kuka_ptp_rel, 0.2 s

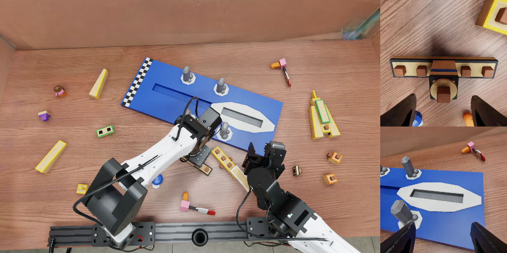R joints 43 34 15 -16 44 33, 238 -191 160, 91 -12 -40, -18 -98 -11, 56. L joints -43 105 75 -60 0 -7, 239 19 87, 0 0 -100, -59 -81 0, 57. Camera 32 32 909, 36 -1 -93, -4 -100 0

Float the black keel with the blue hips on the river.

R: PTP_REL {A1 4.36, A2 10.37, A3 6.94, A4 -7.64, A5 1.27, A6 10.70}
R: GRIP(55.1)
L: PTP_REL {A1 0.93, A2 -3.16, A3 0.37, A4 -2.89, A5 -0.48, A6 -0.08}
L: GRIP(57.8)
